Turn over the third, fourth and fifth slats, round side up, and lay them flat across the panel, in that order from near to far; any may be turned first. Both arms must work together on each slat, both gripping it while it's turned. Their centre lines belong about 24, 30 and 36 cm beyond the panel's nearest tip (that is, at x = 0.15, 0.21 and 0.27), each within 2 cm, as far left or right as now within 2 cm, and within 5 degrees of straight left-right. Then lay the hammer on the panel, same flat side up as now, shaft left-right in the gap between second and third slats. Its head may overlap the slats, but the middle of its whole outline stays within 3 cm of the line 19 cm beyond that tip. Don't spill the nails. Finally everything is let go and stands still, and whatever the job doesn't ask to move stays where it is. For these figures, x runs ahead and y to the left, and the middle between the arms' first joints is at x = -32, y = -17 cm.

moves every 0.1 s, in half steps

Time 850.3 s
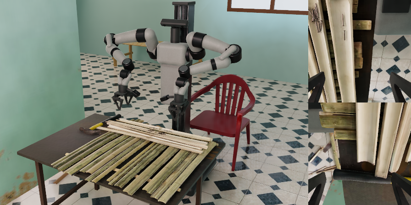C521 R455684718499600500452500412089e433596790 L536685678499600503547498588089e610597696

R500500500500500500494
R500500500500500500494
R500500500500500500493
R497500499
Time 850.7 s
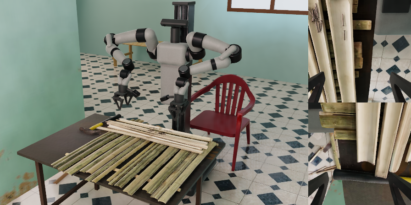C521 R455684718499600500452500412081e433596790 L536685678499600503547498588089e610597696

R497498499
hold
hold
hold
R495504494500500500494 L490504494501500502460
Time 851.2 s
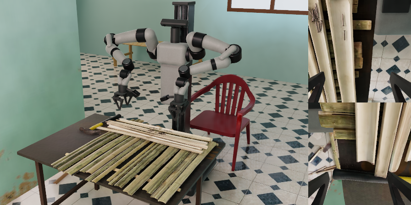C521 R455684718499600500452500412080e433596790 L536685678499600503547498588089e610597696

R490508485502500499494 L480506488502500504460
R484510479502498499488 L476510483504500503463
R491510478501498497488 L475510486504500503484
R491508482502498499488e501496481 L478510489e476500485
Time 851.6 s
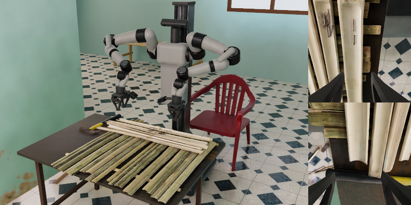C521 R451686714499600501451500413061e432597787 L531687675497600505547497588037e607600693

R491508482502498499488e502494478 L478510489504500503500e476498485
R495508482501498497488 L474506480500500504500
R492506477499498498488 L470504477
R492508480501500497489 L472506481502500504500
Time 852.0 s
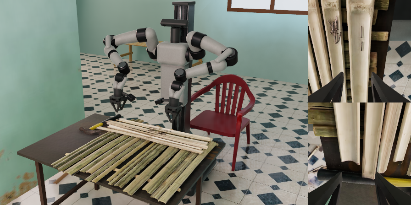C521 R448687711499600501452501412042e432598784 L527688672495600505547497588037e603601691

R492510480501500497493 L474508484505500504500
R492510480 L475510486505498504500
R492510481 L476512488
R491512482504498498500 L474512489505500502500
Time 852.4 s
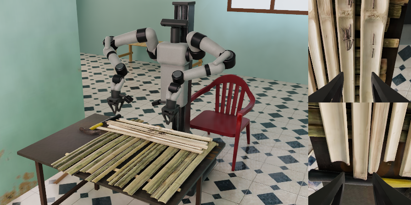C521 R446689706499600502451501413038e432599781 L522690668493600507546497589037e600604689

R490510481 L475510486
R488510477 L476510485504500503500
R485508476 L476510488505500504500
R483510477500496500500 L476510488505500504500
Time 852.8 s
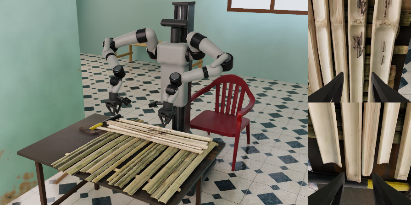C521 R443690703501600503452503413038e432601778 L517691665490599508546497589037e596607687

R483510477 L476510488
R484510479 L476512488505500502500
R486510478 L473510487506500503500
R485508476501496502500 L476510483
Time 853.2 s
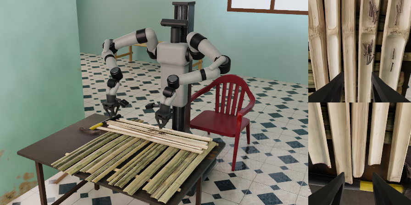C521 R440692699502600503452504412038e432603776 L512693662488599511546495589037e593610685

R483508475 L476510488504500503500
R483508477 L475510486
R484510479500498500500 L475510486504500503500
R484510479 L476510485504500503500
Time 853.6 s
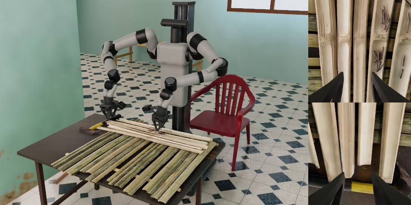C521 R437694695503600504452505412038e432606773 L508694659487598512546495589037e589613684

R484510479 L477508487504500503500
R487508480 L478508489504500503500
R488508481501496502500 L481508490
R489506483 L482508491504500503500
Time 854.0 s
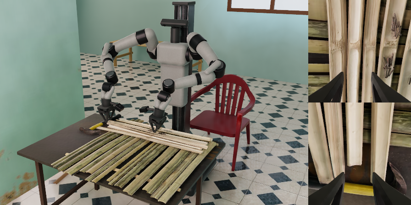C521 R435695692503600504452505412038e432607770 L504696656485598513545495589037e586615683

R490506485 L485508492
R491506487 L487506493
R490506489 L488506495503500501500
R490504489 L487504493
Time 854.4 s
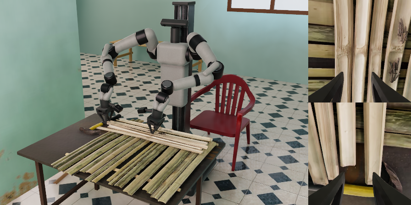C521 R433696690503600504452505412038e433609768 L501697655484598515545494589037e584617682

R492504489501498502500 L490506494
R492504489 L491506496503500501500
R493504490 L491504496
R494504492 L493504495
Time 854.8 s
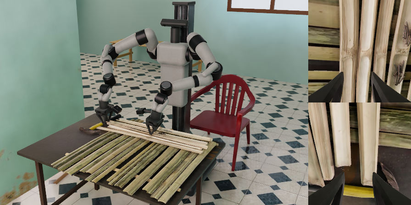C521 R432697688503600505452506412038e433610767 L499697653483597515545494589037e582618682

R494502492 L491504496503500501500
R494502492 L491504496
R493502490501496502500 L493504495
R491504491 L494504497501500502500
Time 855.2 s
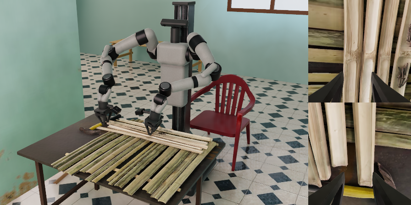C521 R431698687504600505453506412038e433611766 L498698652482597516545494589037e580619682

R491504491 L491504496
R494504492 L493506495
R494504492 L492506493503500501500
R495504494 L493504495
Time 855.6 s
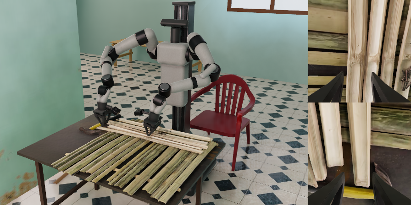C521 R430698686504600505453506412038e434611765 L496698651481597516545494589037e579620682

R495502496 L496502497
R496500497
R496500497
R496500497
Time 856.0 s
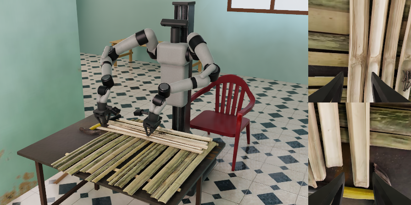C521 R430698685504600505453506412038e434611764 L496698651481597517545493589037e578620682

R496500497
hold
hold
hold
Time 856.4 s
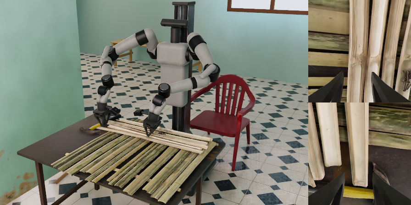C521 R430698685503600505454506412038e434612764 L496698651481597517545493589037e578620682

hold
R512504496 L507504492
R520508492 L512508485
R520508492 L513508486
R512516496 L508516494
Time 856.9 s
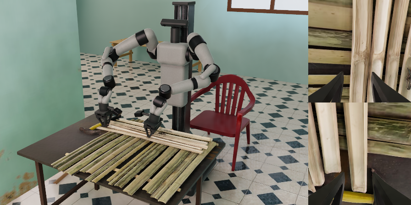C521 R432699683503600505454506411038e434613763 L497699649481597517545493589037e579621682

R503524501 L504524498
R500530504 L504528498
R499526503 L496522502
R500518500 L496514500
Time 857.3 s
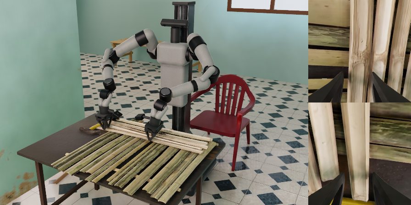C521 R433704684503600506453507412038e435615762 L498704650482597519545491589037e578623682

R500514500 L498510496
R499510498 L499506494
R497506495 L495506491
R494504485 L493502488
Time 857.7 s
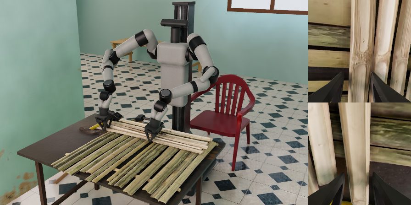C521 R432705684503600506454507412038e435616761 L498706649482597519545491589037e578624682

R490502476 L491502487
R492500481 L494500489
R503502496 L499500498
R506506508 L503502505
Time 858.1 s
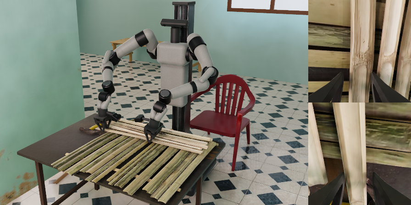C521 R431706681503600505454506412038e436617759 L497706648482597518545492589038e576624682

R504512507 L501506506
R503518505 L499508503
R500514504501500502494 L498506501498500501462
R498506501501500502494 L499502498496500502462
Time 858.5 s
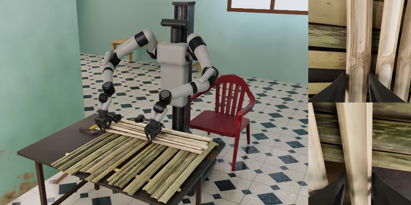C521 R431708682503600506454507412033e436619759 L497707648482597518545492589030e577625682

R502498499500500500488 L499496498496500502471
R502496499500500500488 L499496498496500502471
R500486500493500504488 L496486497491500505471
R500476500488500507494 L495474496486500507490
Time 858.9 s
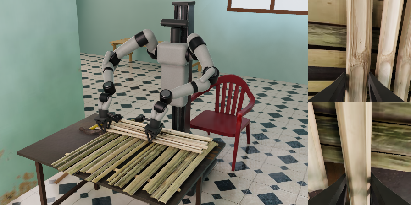C521 R432707681501600503454503411029e436618760 L497706648480597515545495589030e578624682

R497472495478500509494 L493470490475500513490
R493474490471502513494 L492472484466500518490
R498486496480502508504 L493480490475500513490
R499488498481504508500 L495486496479500511490
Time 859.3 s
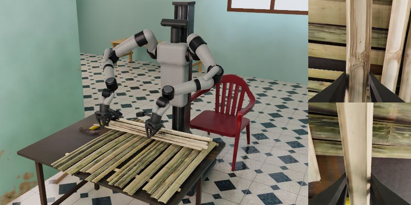C521 R430701678492599487456485412029e434616765 L496700645472596500545513588030e584623683

R496484493474504511500 L494484489471500513490
R497486495478504509500 L494484492477500512490
R496486497478502509500 L496484493475500513490
R495480494469502514500 L494480489468498517490
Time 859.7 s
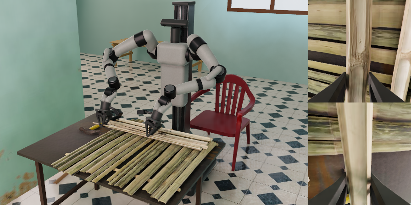C521 R428697675482593468458463417029e433616770 L494696642463591481543535583030e588623685

R495476496465502516500 L494476492463500520490
R495478496465502516500 L495478491463500520490
R497478495465502516500 L496476493463500520490
R498478496465500516500 L496474493463498520490
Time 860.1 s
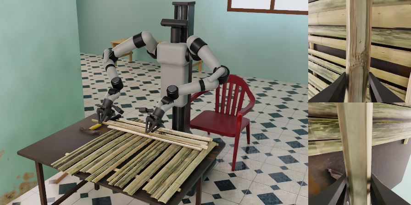C521 R427692673471579446464438430029e432618776 L493692640452577459537560571030e593625687

R497476495465500519500 L495472491463498520490
R497476495465502519500 L497472490461498520490
R498478496465500519500 L500472491461500520490
R499478498465500516500 L497472495462500522490
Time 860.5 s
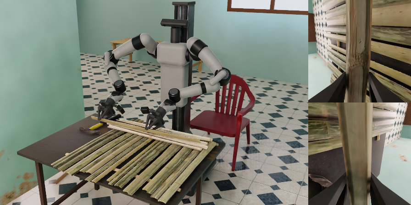C521 R426687671462557428474418449029e432622780 L492687638443557441527581552030e595629689

R496478500466502518500 L497472495464500521490
R496480500466502518500 L498474496463500520490
R496482502466502518500 L496474497463500520490
R496484502465502519500e517560523 L496474497461500520490
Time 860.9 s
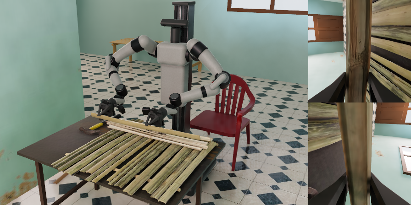C521 R426681670455531416486405472029e434630783 L491682637436532430515594529030e596635692

R496484502465502519500e521568523 L498476496462500522490e503558528
R500488504465502516500 L499480498464500521490e502566535
R500492504469500514500 L502486504467498519490
R500494504471500513500 L502486504469498519490
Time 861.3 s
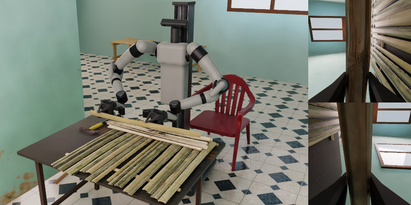C521 R425676669454504412499400496029e439643787 L491678636434505425503600505029e596645697

R501496506476502510500e555592532 L502486499474500516490
R504504507481502508500 L503492501481500512490
R504510507488502504500 L504498503489498508490
R500506504492502502500 L504494503490498507490e497538533
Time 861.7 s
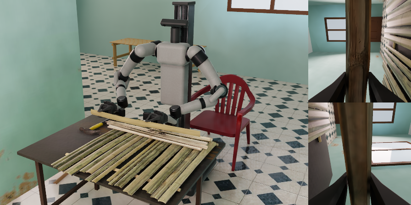C521 R425676670454490412505400508029e448656791 L491677636434493426497600493029e595654704

L501492502494500505540e499530528
L502494499499498503540
Re527528513 L498494501517498493540
R498496501e534534514 L496494502531498486520
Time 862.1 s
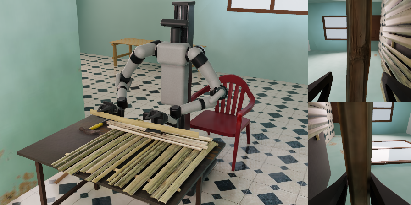C521 R423676670452489413506401509029e451660792 L491678636435499424500600499070e596657706

R507500501 L498492501534498482506e521486498
R514504497 L499494498534498482500e515486494
R505496497e526522507 L500496500535496481500
R505496497e533528507 L501502502537496480500
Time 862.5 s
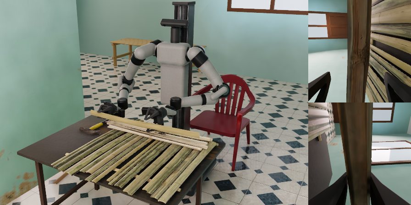C521 R424676670453489413506401509028e455664793 L491679635439528426513596525073e598653704

R502492499 L497490499534498482500
R509502500 L496490500534498482500
R506498499 L497494504534498480500
R505494497e529522503 L496492505533498481500
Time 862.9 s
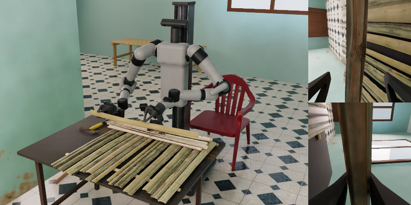C521 R424677670453490413505401509028e458666794 L492680635446554435525583549073e597647698

R505494497e536526504 L495490503534498482500
R503496501 L495492503534498482500
R508500498 L495492503533500481500e475452461
R506496499 L498494501534498480500e471450461
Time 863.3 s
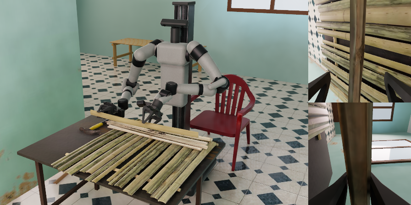C521 R424677671452490413505401509028e463669794 L491680636456576452535564568073e593639692

R505494497e523514501 L500496500534498478489
R505494497e530518500 L496492500533498481489
R504494500 L495494503529498482477
R506496499 L497494504524498485485
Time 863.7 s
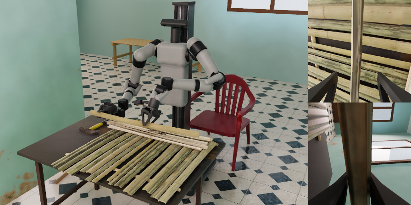C521 R425677671452490413505401509028e466671794 L492680636468590470541542581050e587633686

R504494498 L497494504515500490476
R504492498e520510499 L497496504511500494485
R504492498e520510499 L497500504505500497492
R502494499
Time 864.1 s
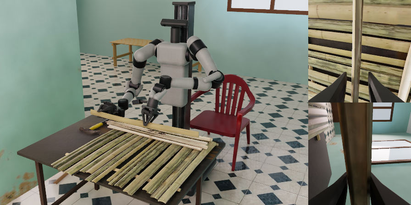C521 R424676671452489413505401509028e468672794 L491679637471593475542535583029e585630685

R504496498
R504496498
R504496498
R504496498
R504494498
R504494498
R504496498
R504496498
R504496498
R504496498
R504496498
R502496499
R502496499
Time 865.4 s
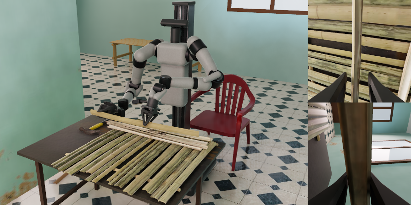C521 R425676670453489413505401510028e468672794 L491679637472593475543535583029e585630685

hold
hold
hold
hold
L500504500500500500471
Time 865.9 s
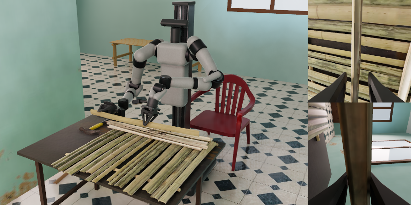C521 R425676670453489413505401510028e468672794 L491679637472593475543535583029e585630685

L500508500500500500471
L500506500500500500484
L500502500500500500492
R500500500502500499532e520510499 L500502500500502500492
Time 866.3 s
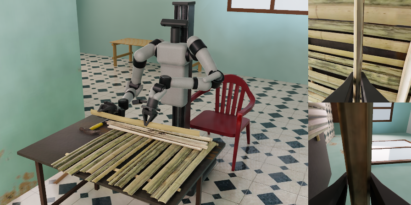C521 R425676670453489412505401510033e469673794 L491680637472593476543535583009e585630685

R500500500502500499532e522512500 L500502500500500500492
R498506501518500491522
R499514503533500485500
R497504504536500483500
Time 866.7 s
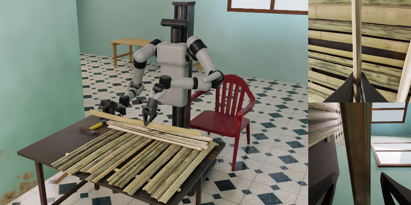C521 R426676670453505412497400496060e470673796 L491680637472593476543535583008e585630685

R494510505538502482500
R494512505539502480500 L500498500
R497510504536500479500
R496506502536500479500e452472494
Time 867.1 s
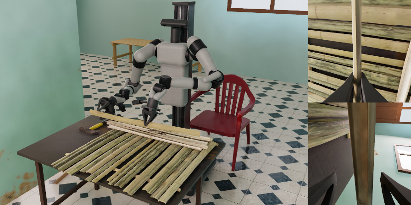C521 R426678670455530416486405473060e466671797 L491680637472593476543535584008e584630685

R499508503538500478500e446468488 L499496498
R503506501538498478500 L499496498
R507508501535498477500 L500496500
R503510501536500479500
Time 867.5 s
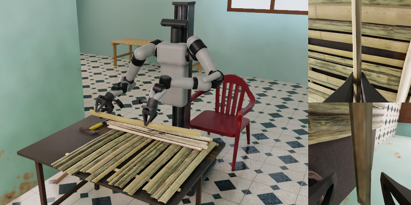C521 R425678671460556428474417450060e457665794 L491680637472593476543535584008e584630685

R505510502538500478500 L500496500499500498493
R504506500537498476500 L499496498
R502508504537500476500e452454460 L498494501
R502510504538500478494e453448457 L499494498
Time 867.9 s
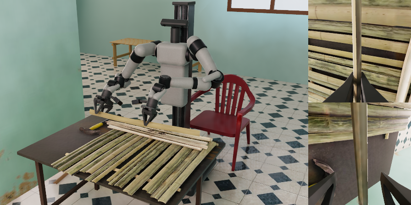C521 R426679671471580447462440429059e449658785 L491680637472593476543535584008e584630685

R502508504539498480494 L501496497
R499504503533500481488 L501496497
R504504503526500482488
R510506502519500485488e470452477
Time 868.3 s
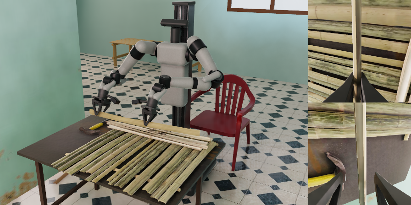C521 R425679672479591464457458420043e443652778 L491679637472593476543535584008e584630685

R510506502514500488488e468448487
R500504504506500495488 L501498497
R490502503503502496488
R500508504503500496488e486474503 L500502500
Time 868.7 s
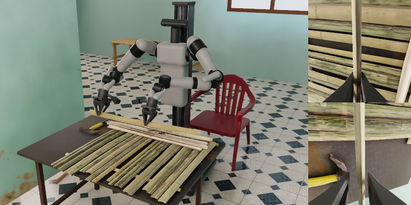C521 R426679671482593468457464417022e440645776 L491679637472593476543534584008e584630685

R501510506503500496488e483470502
R493514499492500502489 L496510493489502506493
R490524489481502508492 L492516484479500511493
R493534490483502507495 L490526485479500511493
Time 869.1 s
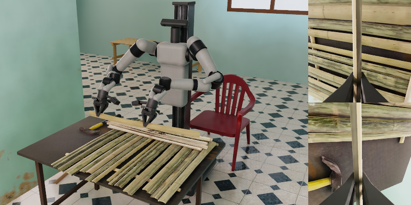C521 R425680669479589460458455421009e439644777 L490681635469590468542543580008e585632686

R491534491488500507495 L491528487483500511493
R486528487486500507495 L489524483485500510493
R488528486486500507504 L489524483485500510493
R489528488488502507500e509514504 L488524486487500509493
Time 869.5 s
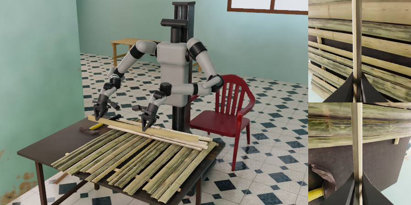C521 R423685666474584451461445426008e441649779 L488686632464584459539554575008e585638688

R488526486488502507500 L488522486487500509493
R486526487488502507500 L489522483487500509493
R485528485489502506500 L487524484488500507493
R488530486489500506500 L488526486489500508493
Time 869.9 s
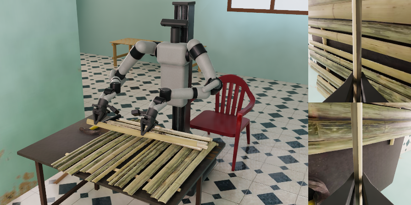C521 R421689663471578445464437431008e443652779 L487690628461578451537562569008e584642690

R485524485488500507500 L487524484487498509493
R486524487489502506500 L488522486489500508493
R488524486488502507500 L490522485487500509493
R487522484484502508500 L491520482485500510493
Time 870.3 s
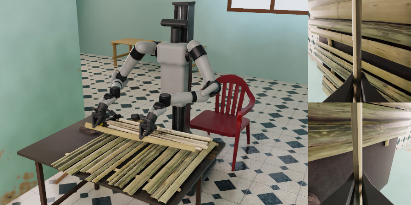C521 R420693660468572439466431436008e446655778 L485694625457572445534569564008e582646692

R485526485486500507500 L490526485485498510493
R486528487486500507500 L488528486485498510493
R487520489488502507500 L491520487487500509493
R489522488488502507500 L493518486488500507493
